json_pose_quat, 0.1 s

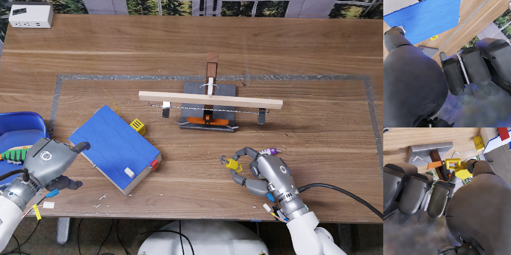R 407 -68 132, 29 72 -63, -95 30 -9, 20, tips -69 -147 224, -69 -177 227, -35 -148 128, -15 -150 123, 1 -156 118. L 381 327 221, 25 -5 -97, 95 -16 26, 78, tips -68 126 221, -68 218 221, -27 155 120, -5 155 118, 13 161 109. Camera 53 51 1195, 40 -1 -92, -1 -100 0
{"right": {"position": [0.407, -0.068, 0.132], "rotation": [0.370, -0.549, 0.717, 0.220], "gripper": 0.020, "thumb": [-0.069, -0.147, 0.224], "index": [-0.069, -0.177, 0.227], "middle": [-0.035, -0.148, 0.128], "ring": [-0.015, -0.150, 0.123], "little": [0.001, -0.156, 0.118]}, "left": {"position": [0.381, 0.327, 0.221], "rotation": [0.101, 0.756, 0.642, 0.083], "gripper": 0.078, "thumb": [-0.068, 0.126, 0.221], "index": [-0.068, 0.218, 0.221], "middle": [-0.027, 0.155, 0.120], "ring": [-0.005, 0.155, 0.118], "little": [0.013, 0.161, 0.109]}}

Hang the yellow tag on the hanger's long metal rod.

{"right": {"position": [0.417, -0.052, 0.144], "rotation": [0.409, -0.527, 0.707, 0.235], "gripper": 0.000, "thumb": [-0.070, -0.146, 0.225]}, "left": {"gripper": 0.080}}
